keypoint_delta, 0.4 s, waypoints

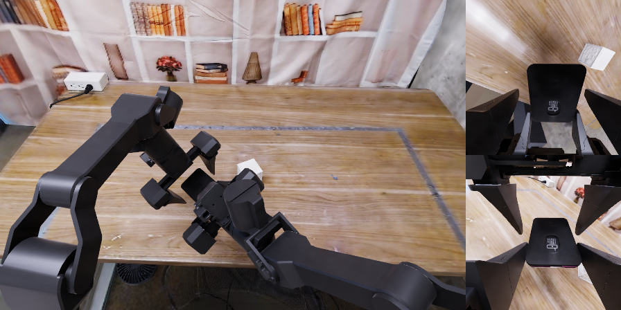R -49 515 350, -52 40 75, 68 -34 65, 60. L -79 514 379, 39 92 6, 68 -33 65, 86. Camera 644, 0 73 68, 100 0 0

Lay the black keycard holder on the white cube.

R500500500528486526472514474 L498495499500499501500500502
